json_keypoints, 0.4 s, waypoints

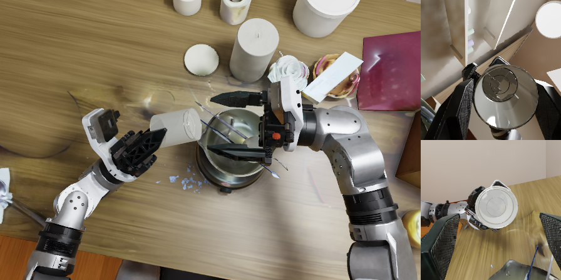R 301 25 217, -12 99 -5, 96 11 -25, 72. L 290 96 197, 53 -59 61, -65 18 74, 49. Camera 155 35 705, 24 -1 -97, 19 -98 6
{"right": {"points": [315.8, -94.3, 222.1, 256.7, 19.6, 228.4, 345.1, 29.7, 205.0]}, "left": {"points": [226.8, 167.5, 124.1, 267.4, 102.4, 222.5, 312.3, 90.3, 172.1]}}

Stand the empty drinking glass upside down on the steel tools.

{"right": {"points": [316.0, -94.3, 222.4, 256.9, 19.6, 228.5, 345.1, 29.7, 205.1]}, "left": {"points": [225.6, 164.1, 124.8, 279.0, 96.9, 209.6, 295.8, 91.8, 191.1]}}
